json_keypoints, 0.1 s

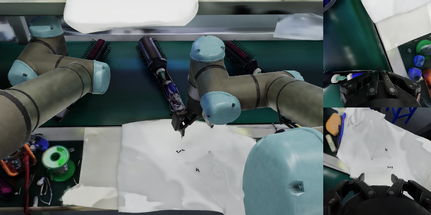R 556 -104 62, 0 0 -100, -35 94 0, 87. L 668 282 41, -1 0 -100, -93 37 1, 2. Camera -11 23 880, 62 -3 -78, -3 -100 1
{"right": {"points": [556.7, -104.1, 182.5, 575.0, -154.0, 62.2, 537.7, -53.3, 62.7]}, "left": {"points": [669.4, 281.9, 160.9, 658.3, 286.3, 41.0, 678.4, 278.1, 40.8]}}

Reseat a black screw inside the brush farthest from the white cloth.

{"right": {"points": [556.8, -104.1, 182.2, 574.8, -154.0, 61.9, 537.5, -53.3, 62.5]}, "left": {"points": [676.3, 294.9, 165.7, 666.4, 298.9, 45.8, 685.1, 291.3, 45.7]}}
